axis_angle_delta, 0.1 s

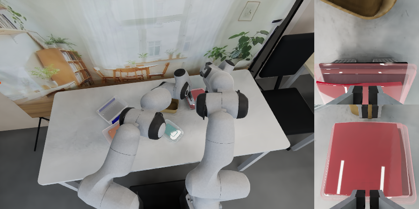R 653 -396 88, -6 33 -94, 99 14 -1, 5. L 638 -267 91, 5 -34 -94, 99 12 1, 7. Camera -131 20 1182, 55 -4 -83, -10 -99 -2

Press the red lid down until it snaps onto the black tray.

right position: -0.3 0.8 -0.6; rotation: 0.75 -0.14 -0.64 3.3; gripper: 0.7
left position: 0.2 -0.7 -1.4; rotation: -0.89 0.39 -0.24 2.2
